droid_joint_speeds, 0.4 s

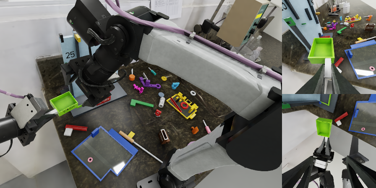R joints 33 81 81 -63 -14 95, 259 -18 259, 24 44 -87, -81 -41 -43, 65. L joints -6 78 28 12 51 45, 294 67 143, 41 -83 -39, -91 -35 -20, 12. Camera -34 6 597, 54 -41 -74, -41 -89 20

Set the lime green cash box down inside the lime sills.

[0.00, 0.00, 0.00, 0.00, 0.00, 0.00, 0.28, 0.16, 0.59, 0.25, -0.03, 0.21, 0.15, 1.00]
